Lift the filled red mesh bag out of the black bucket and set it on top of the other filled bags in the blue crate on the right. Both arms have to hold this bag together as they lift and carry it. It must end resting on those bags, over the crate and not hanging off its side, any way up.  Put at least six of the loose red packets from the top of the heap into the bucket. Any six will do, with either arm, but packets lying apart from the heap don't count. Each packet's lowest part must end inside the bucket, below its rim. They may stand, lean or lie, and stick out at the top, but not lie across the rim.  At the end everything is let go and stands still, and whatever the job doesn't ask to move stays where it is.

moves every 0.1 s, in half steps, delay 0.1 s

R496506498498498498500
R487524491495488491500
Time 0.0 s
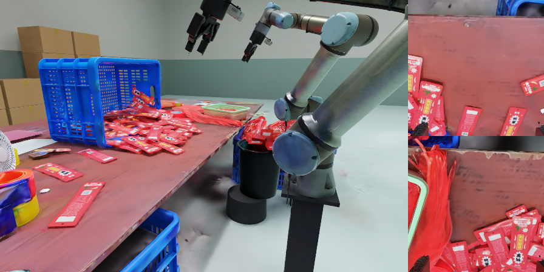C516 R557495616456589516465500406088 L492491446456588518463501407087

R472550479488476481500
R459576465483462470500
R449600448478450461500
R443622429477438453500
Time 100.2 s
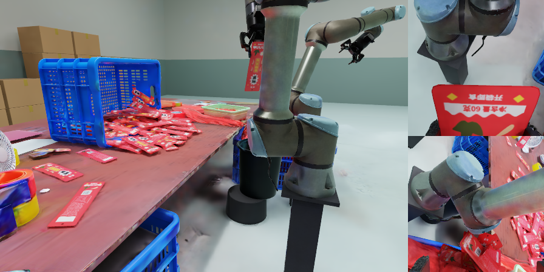C516 R712488634425557466435428523088 L557497509504590456400501494067

L535678641500494502490
L537700637
L543720623498494500490
L547734606496494500490
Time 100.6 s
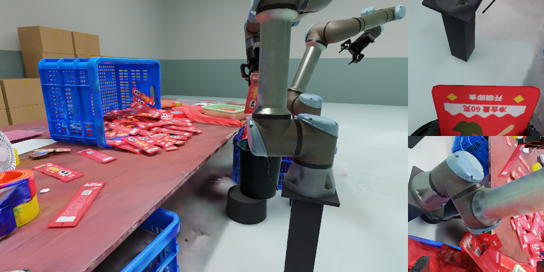C516 R712488634425557466435428523088 L562527531504590457400501492067

L547740584496494500490
L546738561498494500490
L544728537
L542712519498494502490
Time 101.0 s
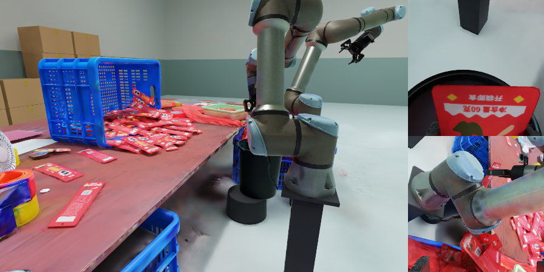C516 R712488634425557466435428523088 L572575547506590456401501488067

L536692502
L529664491
L524634482498498500490
L518600482
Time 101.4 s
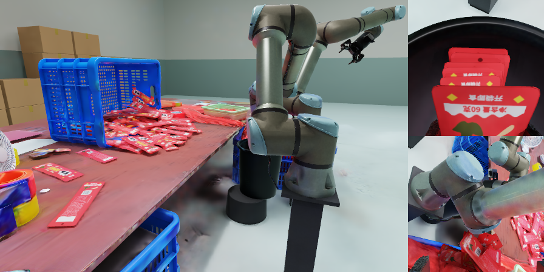C516 R712488634425557466435428523088 L578606547506589455401500486067

L512562485
L505528492
L500508496
hold
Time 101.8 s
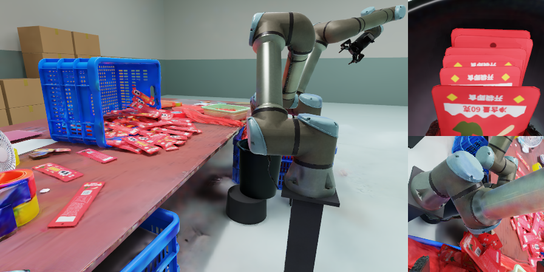C516 R712488634425557466435428523088 L579614545507589455401500485067

hold
hold
L500502498500498500520
L500500498500498500520
L500500500500498500520
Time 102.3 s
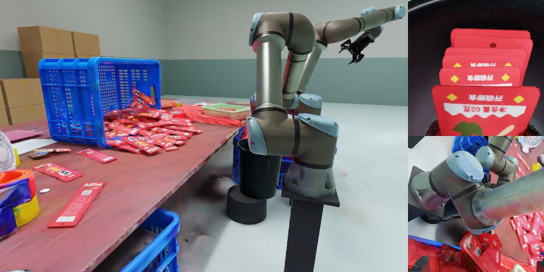C516 R712488634425557466435428523088 L579614545507589455401500485071

L500500500500500500516
hold
hold
hold
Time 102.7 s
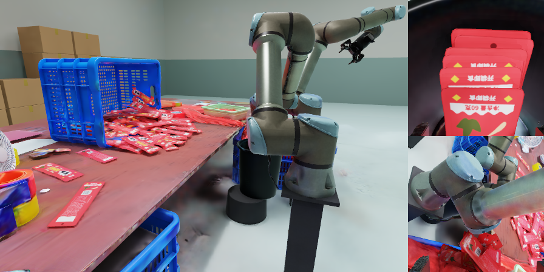C516 R712488634425557466435428523088 L579614545507589455401500484087

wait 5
L498454514
L495408528
L493372542
L494374540
L494374540
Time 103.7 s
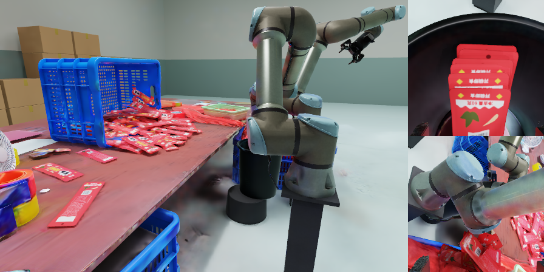C516 R712488634425557466435428523088 L578596551507589455401500485087

L494372538
L492374539
L494374538
L495420526
